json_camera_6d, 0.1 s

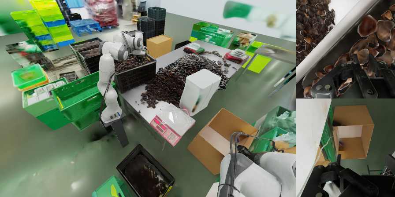R 493 297 532, 37 37 85, -60 -60 52, 87. L -102 -426 1358, -2 76 65, -98 -14 14, 26. Camera 994, 0 -67 -74
{"right": {"position": [0.493, 0.297, 0.532], "rotation": [-0.706, 0.708, 0.001, -0.605, -0.604, 0.519], "gripper": 0.087}, "left": {"position": [-0.102, -0.426, 1.358], "rotation": [-0.193, 0.632, -0.751, -0.981, -0.136, 0.137], "gripper": 0.026}}

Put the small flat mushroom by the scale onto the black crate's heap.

{"right": {"position": [0.493, 0.297, 0.532], "rotation": [-0.706, 0.708, 0.002, -0.605, -0.604, 0.519], "gripper": 0.087}, "left": {"position": [-0.103, -0.425, 1.359], "rotation": [-0.190, 0.631, -0.752, -0.981, -0.141, 0.130], "gripper": 0.027}}
